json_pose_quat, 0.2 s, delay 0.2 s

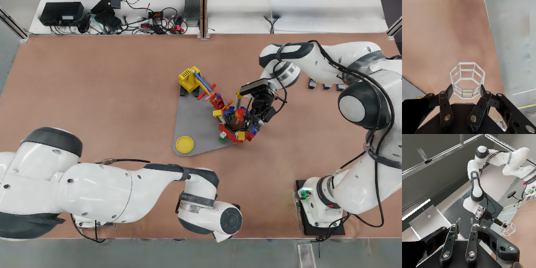R 203 -173 333, -89 38 25, 10 70 -71, 27. L -77 17 108, 9 20 -98, -93 35 -2, 69. Camera -83 20 1058, 34 0 -94, 0 -100 0
{"right": {"position": [0.203, -0.173, 0.333], "rotation": [0.772, -0.352, -0.502, 0.167], "gripper": 0.027}, "left": {"position": [-0.077, 0.017, 0.108], "rotation": [0.096, -0.565, 0.817, 0.057], "gripper": 0.069}}

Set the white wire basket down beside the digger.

{"left": {"position": [-0.019, 0.003, 0.203], "rotation": [-0.074, -0.763, 0.641, 0.034], "gripper": 0.029}}
